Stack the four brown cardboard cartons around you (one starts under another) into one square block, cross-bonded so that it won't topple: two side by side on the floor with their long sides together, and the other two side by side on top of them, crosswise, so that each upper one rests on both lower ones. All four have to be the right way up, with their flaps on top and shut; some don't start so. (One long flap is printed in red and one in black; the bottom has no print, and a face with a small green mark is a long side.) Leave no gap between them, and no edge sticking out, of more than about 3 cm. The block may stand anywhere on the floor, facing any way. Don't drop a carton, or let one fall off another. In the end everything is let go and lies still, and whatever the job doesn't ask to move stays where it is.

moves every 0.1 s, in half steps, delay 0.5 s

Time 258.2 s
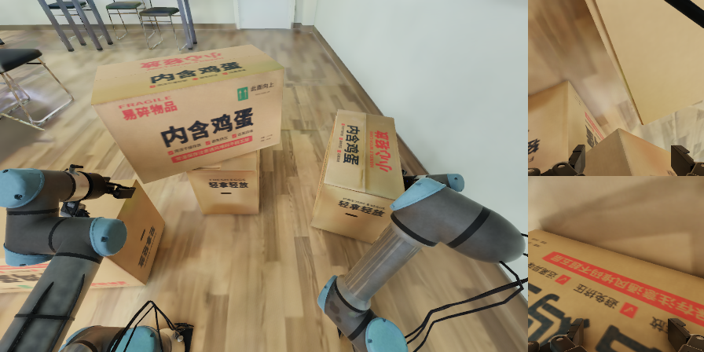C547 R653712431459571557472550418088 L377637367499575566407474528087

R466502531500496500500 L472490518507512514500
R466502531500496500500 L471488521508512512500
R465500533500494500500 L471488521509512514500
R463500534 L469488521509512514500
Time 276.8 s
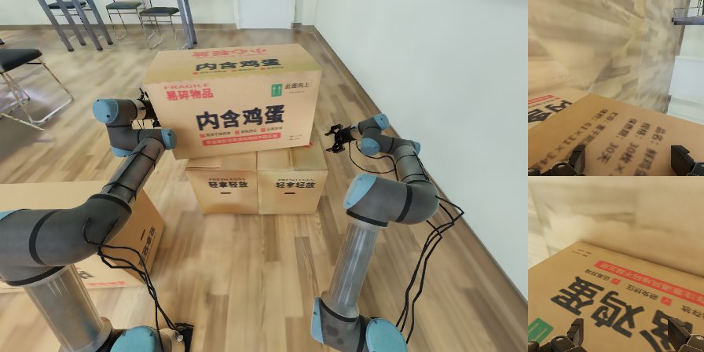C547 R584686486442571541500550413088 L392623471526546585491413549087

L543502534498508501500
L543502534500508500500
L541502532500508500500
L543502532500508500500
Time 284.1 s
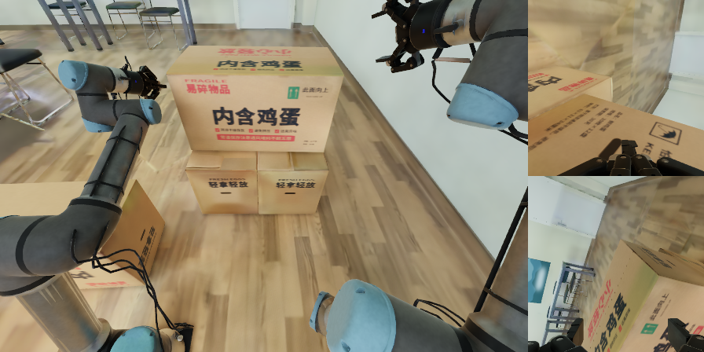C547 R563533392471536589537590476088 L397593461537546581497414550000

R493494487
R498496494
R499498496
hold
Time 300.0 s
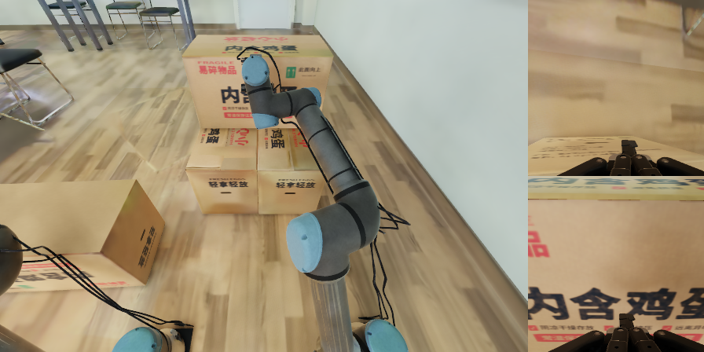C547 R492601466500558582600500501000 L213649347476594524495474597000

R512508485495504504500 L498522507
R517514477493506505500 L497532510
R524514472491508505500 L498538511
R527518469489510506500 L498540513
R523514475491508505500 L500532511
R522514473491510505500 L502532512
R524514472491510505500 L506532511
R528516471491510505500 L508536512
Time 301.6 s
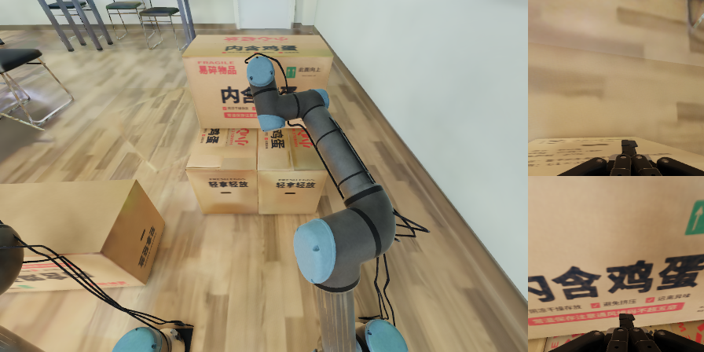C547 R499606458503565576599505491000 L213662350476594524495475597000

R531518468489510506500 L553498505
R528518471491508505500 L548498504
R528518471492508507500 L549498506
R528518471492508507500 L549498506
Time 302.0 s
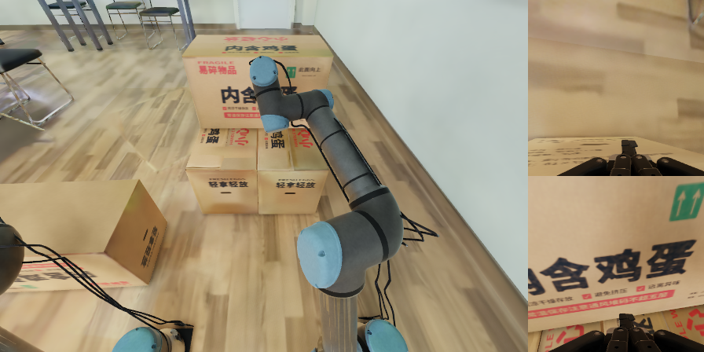C547 R503608454505568573599507487000 L218663350476594524495475597000

R530518470492508507500 L551498506
R530518470490508508500 L551498506
R532518470490508508500 L553498505
R531520468490510508500 L553498505
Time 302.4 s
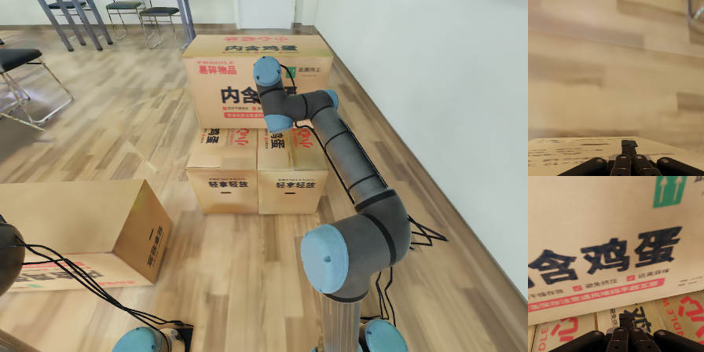C547 R506610451506571570598509483000 L224663351476594524495475597000

R531520468490510508500 L553498505
R528518471492508507500 L548498504
R528518471492508507500 L548498504
R528518471490508508500 L548498504
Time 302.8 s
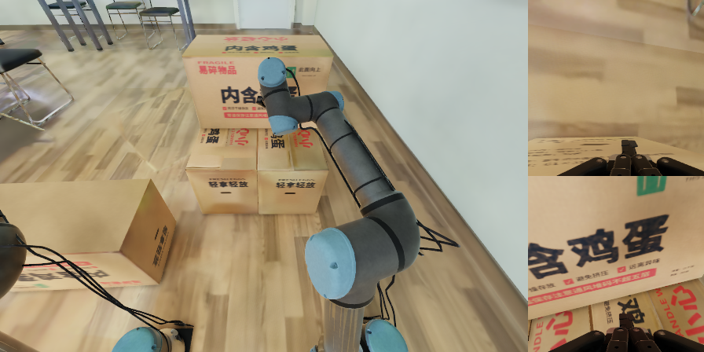C547 R509613447506574567597511479000 L229663351476594524495475597000

R530518470490508508500 L551498506
R530518470490510508500 L551498506
R530518470490510508500 L553498505
R530518470490510508500 L553498505
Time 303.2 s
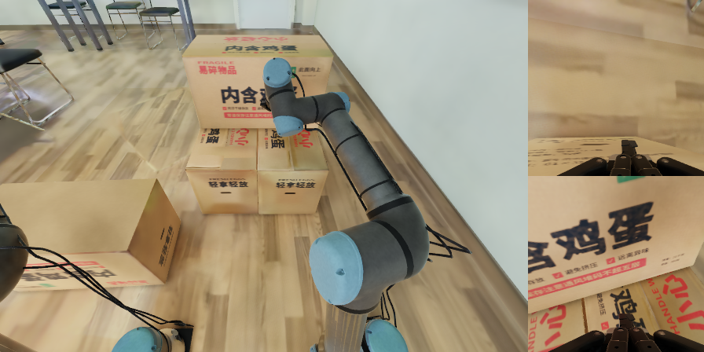C547 R513615444506577564596513475000 L235663352476594524495475597000

R532518470490510508500 L553498505
R530518470490508508500 L548498504
R530518470490508508500 L548498504
R530518470492508507500 L548498504500502500500
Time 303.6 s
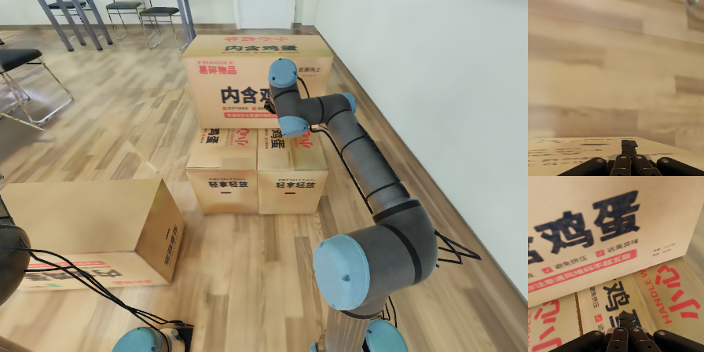C547 R516617441506579561595515471000 L241663352476594523495475597000

R530518470492510507500 L550498504
R530518470490510508500 L553498505
R530518470490510508500 L553500505
R530518470490510508500 L553500505
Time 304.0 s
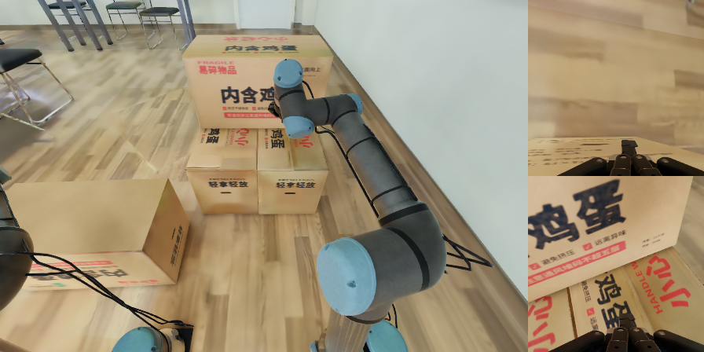C547 R520619437505582557593517467000 L247663352476594524495475597000

R532518470490510508500 L553500505
R531516472492510507500 L548498504
R531516472492510507500 L548498504
R531516472492510507500 L548498504
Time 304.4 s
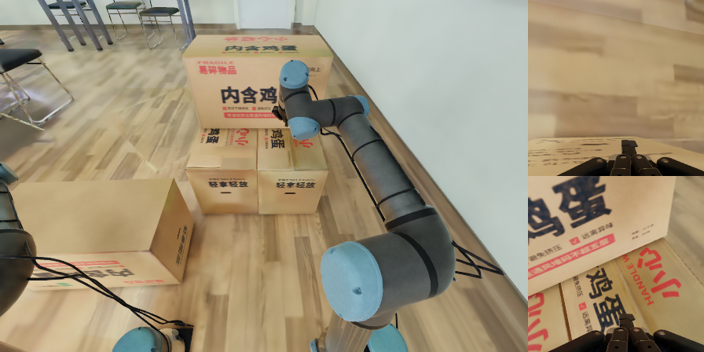C547 R523621434505584554591518463000 L253663353476594524495475597000

R530516470490510508500 L550498504
R530518470490510508500 L552498503
R532518470490510508500 L552498503
R532518470490512508500 L552498503
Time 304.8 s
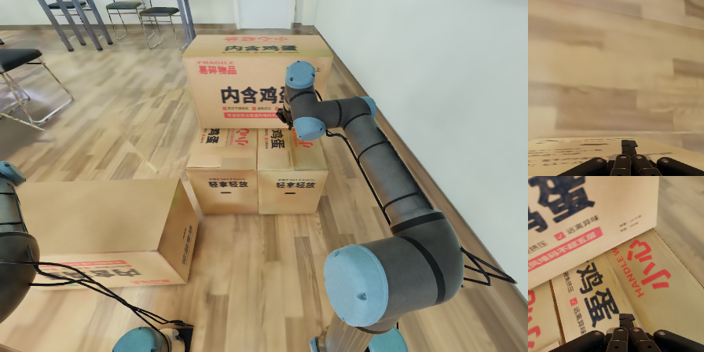C547 R527623431504586551589520459000 L258663353476594524495475597000

R532518470490512508500 L552500503
R530516470492510507500 L548500504
R530516470491510505500 L548500504
R530516470491510505500 L548500504
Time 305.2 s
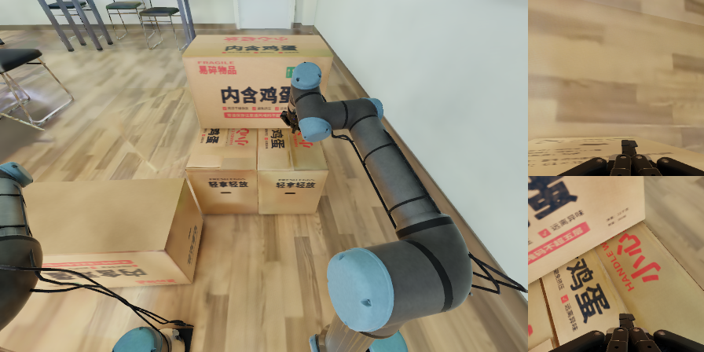C547 R530625428504588547587521454000 L264663353476594524495475597000

R530516470491512505500 L550498504
R530518470489512506500 L552498503502502499500
R530518470489512506500 L553498505
R532518470489512506500 L553498505
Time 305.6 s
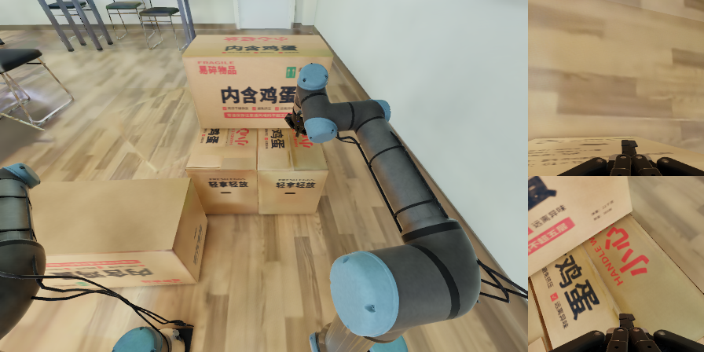C547 R534627424503590544584521450000 L270663353476594524495475597000

R532518470489512506500 L553500505
R531516472491512505500 L548500504
R528516471491512505500 L548500504
R528516471491512505500 L550500504
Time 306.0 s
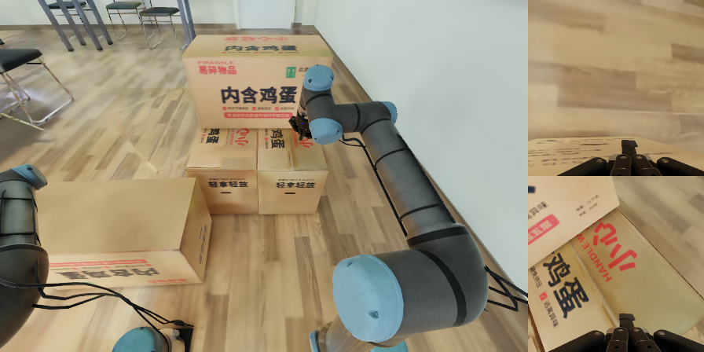C547 R537629421503592540581521445000 L276663354476594524496474597000

R528518471491512505500 L550498504
R530518470491512505500 L552498503
R530520470491512505500 L552498503
R529520469489512506500 L552500503
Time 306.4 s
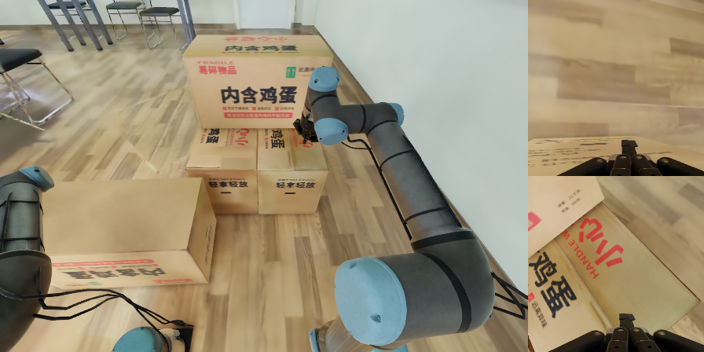C547 R541631418503593536578521440000 L282663354476594524496474596000

R529520469489512506500 L552500503
R528518471491512503500 L547500502
R527520469491512503500 L549500502
R526520470491512503500 L549500502
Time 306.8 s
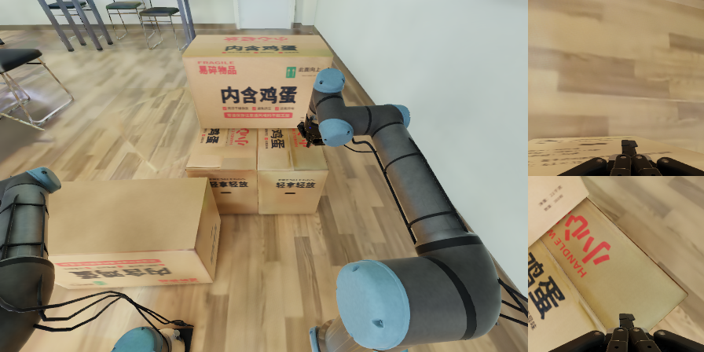C547 R544633414503594533574520436000 L287663354476594525496474596000

R526522470489512504500 L550500504
R526522470489512506500 L552500503
R527522467489512506500 L552500503
R527522467489512506500 L552500503499502498500
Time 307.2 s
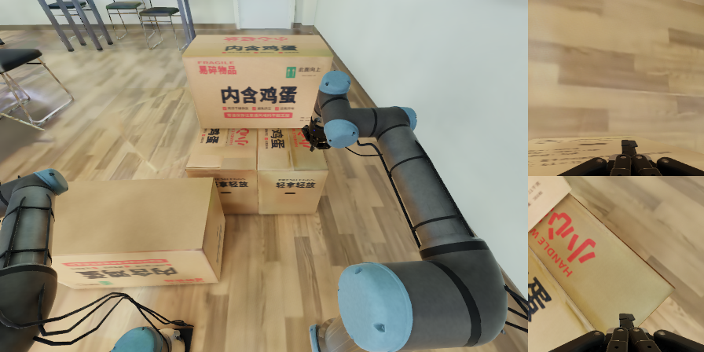C547 R548635411502596529571519432000 L293663355476594525496474596000

R527522467489512506500 L552500503
R524522471489510504500 L549500502
R524522471489510504500 L549500502
R521524469489510504500 L549500502
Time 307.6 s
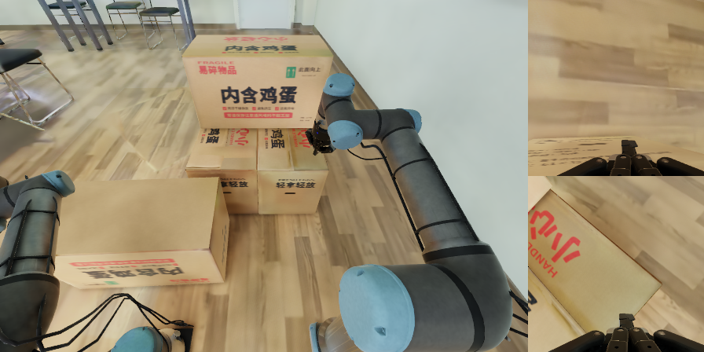C547 R551637408502597525567517428000 L299663355476594525496474596000

R521524469489512506500 L550500504
R520526467489512506500 L552500503
R520526467489512506500 L552500503
R520526467489512506500 L552500503
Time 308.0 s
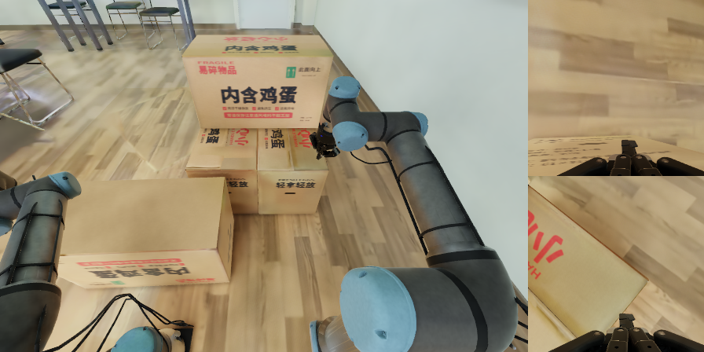C547 R554640404501598520563515424000 L305663355477594525497474597000

R520526467489512506500 L552500503
R519526470489512506500 L549500502
R517526469489510506500 L549500502
R517528469489510506500 L549500502
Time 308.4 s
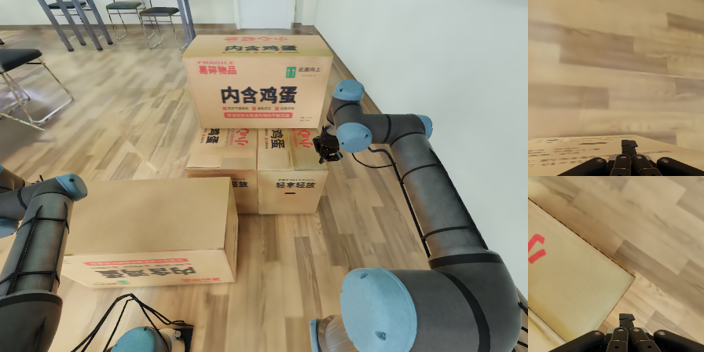C547 R556643400500599516559513421000 L311663355477594524497474597000

R514528468489510506500 L549500502
R514530468489512506500 L551500501
R514530468489512506500 L551500501
R514530468489512506500 L551500501
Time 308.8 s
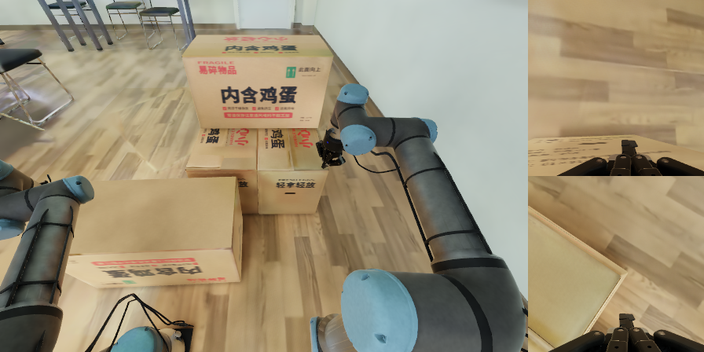C547 R558646397498599512555511417000 L316663356477594525497474597000

R514530468487512507500 L552500503
R513530470489510506500 L549500502500502500500
R511530471489510506500 L549500502
R510530469490510508500 L549500502
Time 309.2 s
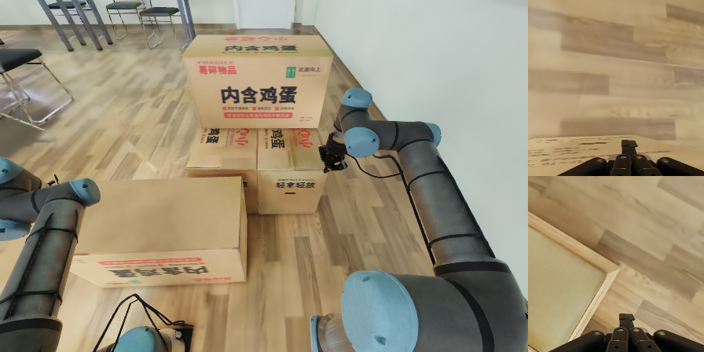C547 R560649393496600508551509415000 L322663356477594525497474597000

R510532469488510508500 L549500502
R508532470488510508500 L551500501
R508534468488510508500 L551500501
R508534468488512508500 L551500501
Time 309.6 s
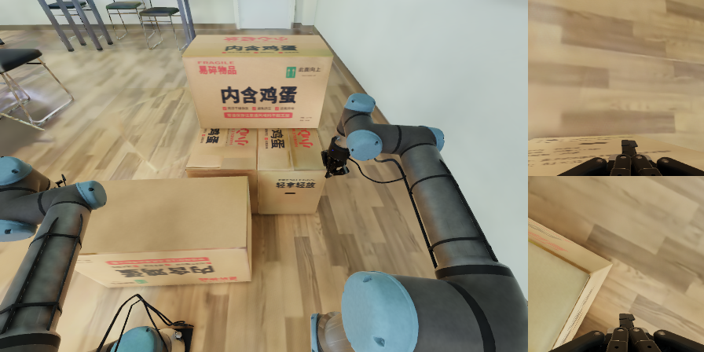C547 R562653390494600503547506412000 L328663356477594525497474597000

R508534468488512508500 L551500501
R507530472489510506500 L547500502
R507530472489510506500 L547502502
R507532472489510506500 L547502502
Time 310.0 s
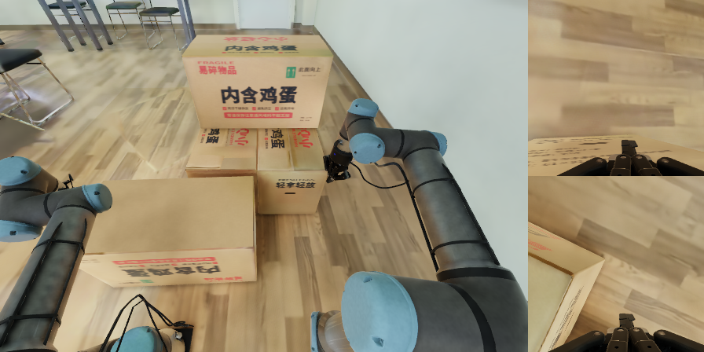C547 R563656386491600499544503410000 L334663356477594525497474597000

R507534470488510508500 L549502502
R507534470488512508500 L551500501
R505534471488512508500 L551500501
R505536471488512508500 L551500501
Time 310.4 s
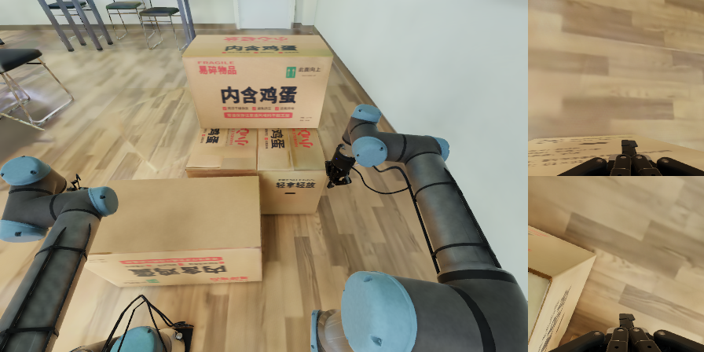C547 R564660383487599495539500408000 L339663356477594525497474597000

R505536471488512508500 L551500501
R504530475490510508500 L545500501
R504530475490510508500 L545500501
R504530475489510506500 L545500501
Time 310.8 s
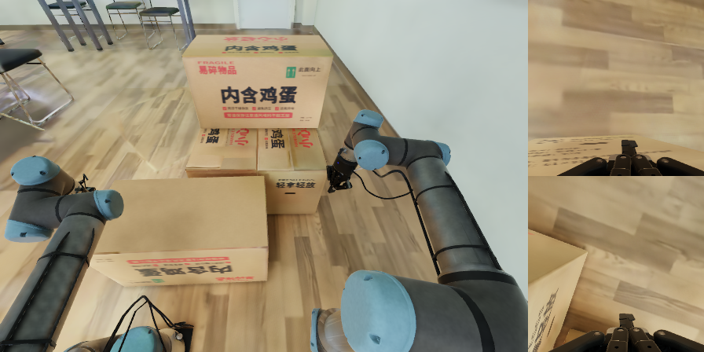C547 R565664380484598491535497407000 L345663357477594525497474597000

R503532473487510507500 L547500501
R503534473487512507500 L549500500
R505536473486512509500 L551500501
R505538473486512509500 L551500501500502500500
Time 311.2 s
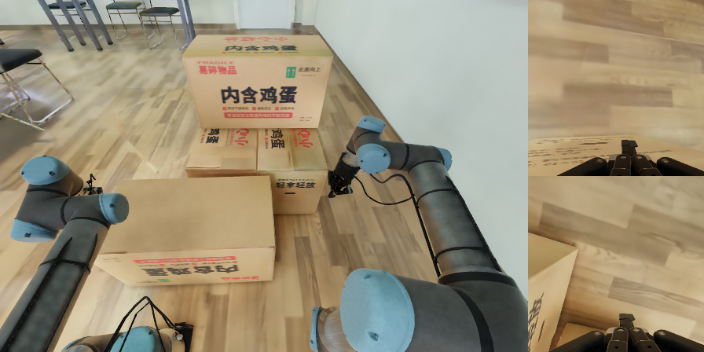C547 R565668377480597487531494405000 L351663357477594525497474597000

R505538473486512509500 L551500501
R503538473486512509500 L551500501
R503538473486512507500 L551500501
R503538473486514507500 L551502501
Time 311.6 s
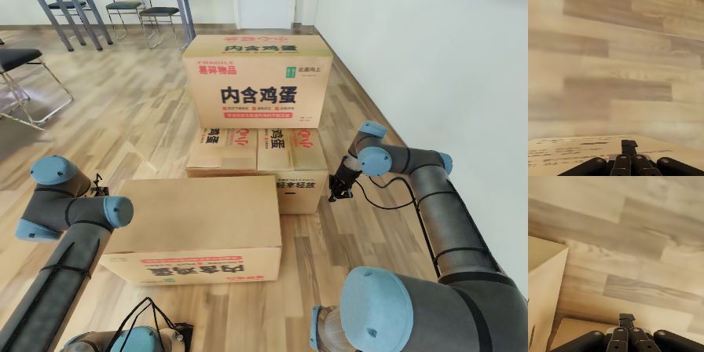C547 R566671374477596484527490404000 L356663357477594525497474597000

R503538473486514507500 L551502501
R503538473486514507500 L551500501
R503538473486514507500 L551500501
R505534477487512507500 L547500501
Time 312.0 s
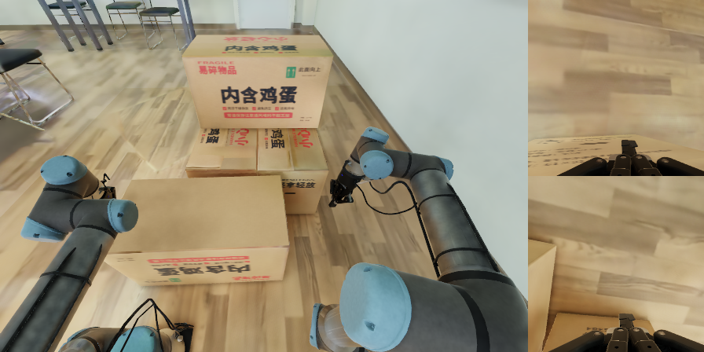C547 R566676371473594480523486404000 L362663357477594525498474597000

R505536477487512507500 L547500501
R505536477486512507500 L547500501
R504538475486512507500 L549500500
R504538475484512508500 L549500500
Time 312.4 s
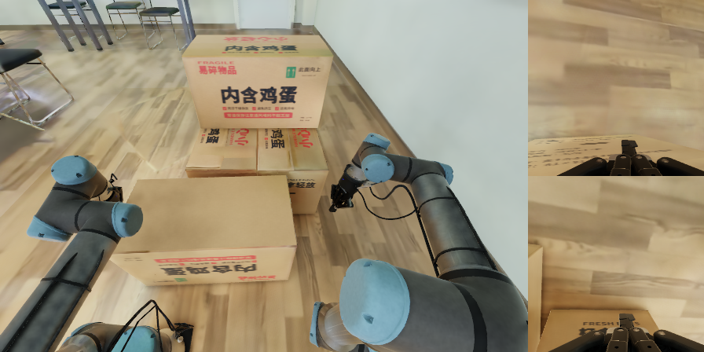C547 R567680368469592476518481404000 L368663357477594525498474597000

R504538475484512508500 L549500500
R504536475486512507500 L547500501
R504532480487512507500 L542500500
R504528480487510507500 L538500499
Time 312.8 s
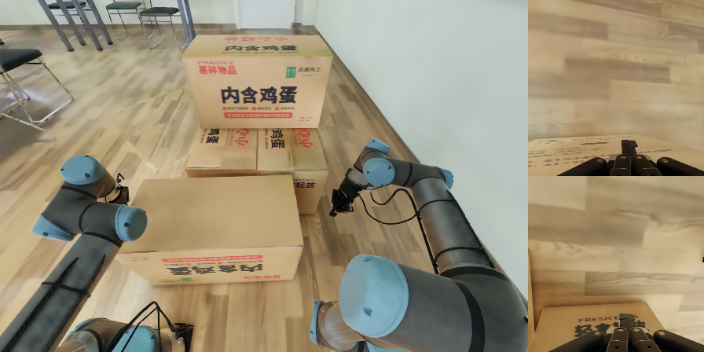C547 R567684365465590473514476404000 L374663357477594525498474597000

R502526482489510506500 L536500500
R503524484489510506500 L534500501
R503524484489508504500 L532502500
R502522487491508503500 L528500501
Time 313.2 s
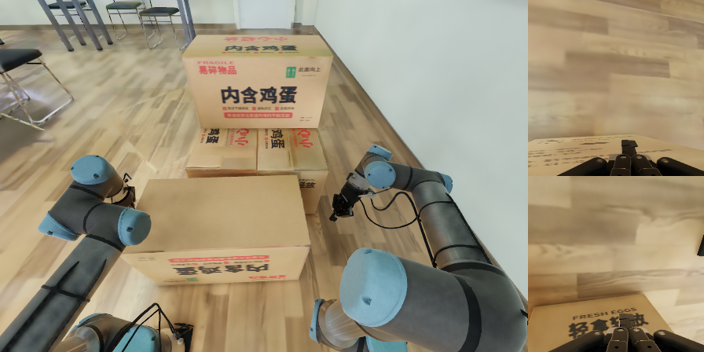C547 R568688362461587469510471405000 L379663358477594525498474597000

R502520487491508503500 L525500500
R502518487492506503500 L523500500
R502516489492506503500 L522500501
R500516489492506503500 L521500499
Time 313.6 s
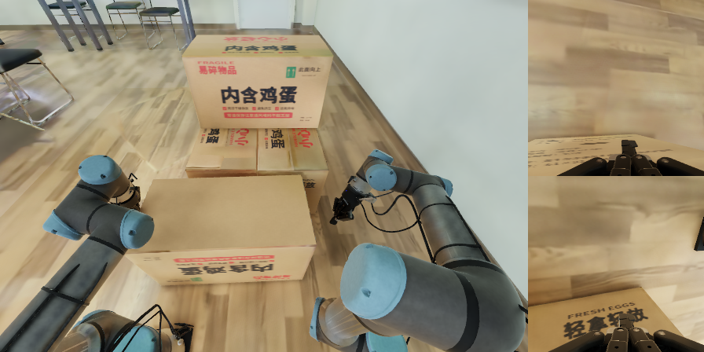C547 R568691361458585467507467406000 L383663358477594525498474597000

R501514491492504503500 L519500500
R501512491494504502500 L517500500
R501512491494504502500 L515500501500502500500
R501510491494504502500 L515500501
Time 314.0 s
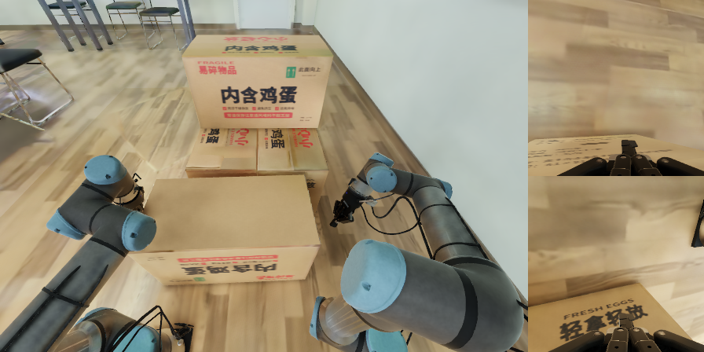C547 R569693359456583466505464407000 L386663358477594525498474597000

R500510494496504501500 L513498500
R500508494 L513498500
R500508494497504503500 L511500500
R500508494 L511500500
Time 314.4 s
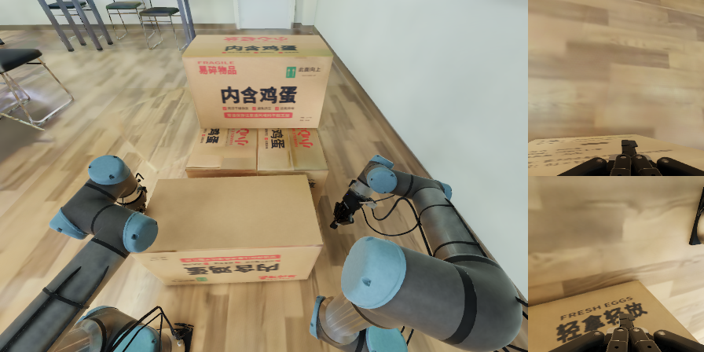C547 R569695358455582464504462408000 L388663358477594525498474597000

R501508496 L509498501
R501508496496502501500 L508498499
R501508496 L510498499
R501508496 L511498500
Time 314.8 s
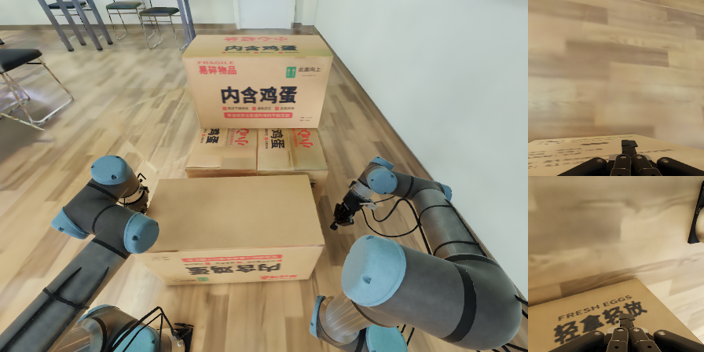C547 R569696358454581464503461408000 L389663358477594525499474597000

R500508494496502501500 L511498500
R502508493 L511498500
R502508493496504501500 L511498500
R501506496 L509498501
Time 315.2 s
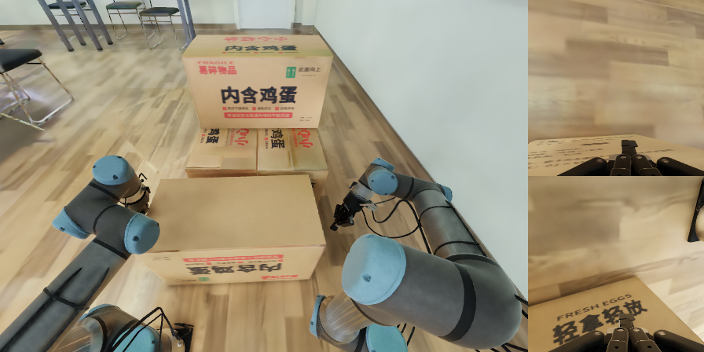C547 R569696357453580464502460408000 L390663358477594525499474597000

R501504496 L506498500
R499502498 L504498501
R499502498
hold
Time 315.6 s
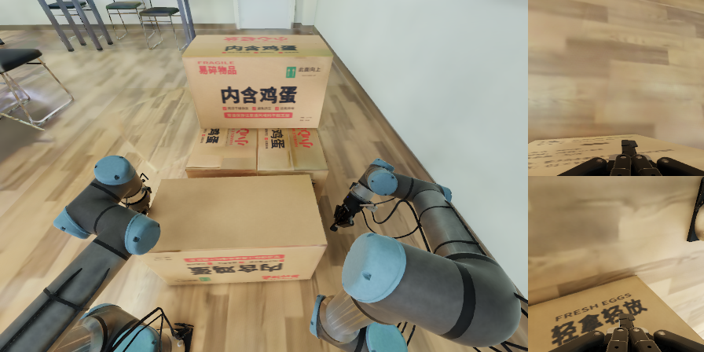C547 R569697357453580463502459409000 L391663358477594525499474597000

hold
hold
hold
hold
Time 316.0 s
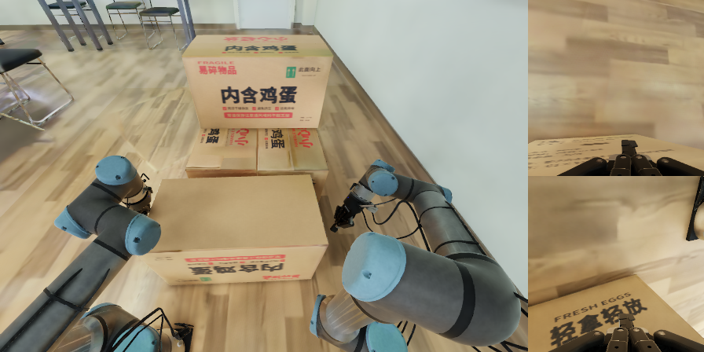C547 R569698356452579463501458409000 L392663358478594525499474597000

hold
R496500499498498501500 L489506500494498496500
R489500500 L478510497490496491500
R484500502496498499500 L469516496485492486500
R486498503 L471516495487494488500
R484498503496498499500 L473520495478490480500
R487498505 L477522493472486474500
R485498505496498499500 L478528493465482468500
R485498505 L480532492460480463500
R485498505 L480538492458478459500
R485498505496498499500 L482540491456478458500
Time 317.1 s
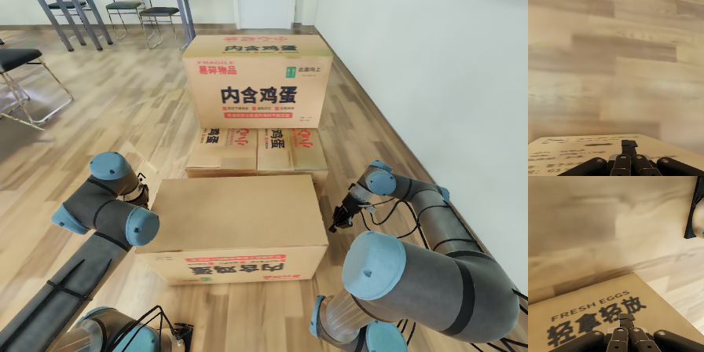C547 R568698356452579461501456410000 L389665357482596519495480598000

R486498507 L484544491455476456500
R484498508 L487544492455476456500
R487498507 L489536493467482467500
R487498507496498499500 L492536494467482467500
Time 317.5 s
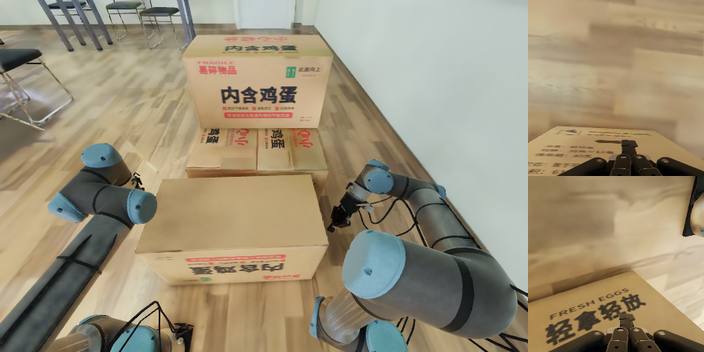C547 R566698357452578459502455411000 L387668356494600504487495599000

R487498507 L494538494467482467500
R489498506 L494530496474486473500
R489498506 L495534493471484472500
R489498506498500501500 L495536493468484469500
